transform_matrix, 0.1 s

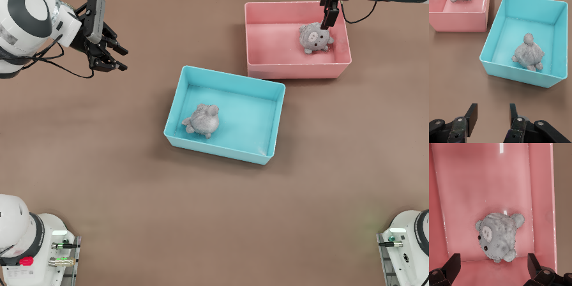R 654 -310 143, 0 0 -100, 100 -8 0, 86. L 451 282 222, 0 -57 -82, -100 -1 0, 43. Camera -91 27 1040, 34 1 -94, -1 -100 -1
right matrix: 0.080 0.997 -0.004 0.654 0.997 -0.080 -0.003 -0.310 -0.003 -0.004 -1.000 0.143; gripper: 0.086
left matrix: 0.009 -1.000 0.005 0.451 -0.823 -0.010 -0.568 0.282 0.568 0.001 -0.823 0.222; gripper: 0.043

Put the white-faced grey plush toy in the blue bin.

right matrix: 0.078 0.997 -0.002 0.657 0.997 -0.078 -0.004 -0.306 -0.004 -0.002 -1.000 0.113
left matrix: 0.009 -1.000 0.005 0.450 -0.823 -0.010 -0.568 0.282 0.568 0.001 -0.823 0.222
